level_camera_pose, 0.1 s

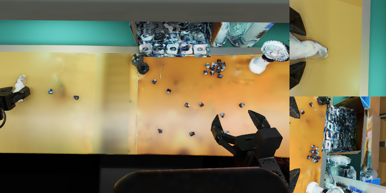R 264 756 102, -11 58 81, 99 0 14, 95. L -508 979 217, -1 86 52, 100 0 3, 55. Camera 988, 0 98 19, 100 0 0
R566689276489558581599500514095 L373745304499586552600500503055

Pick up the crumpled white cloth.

L373746305499586552600500503055
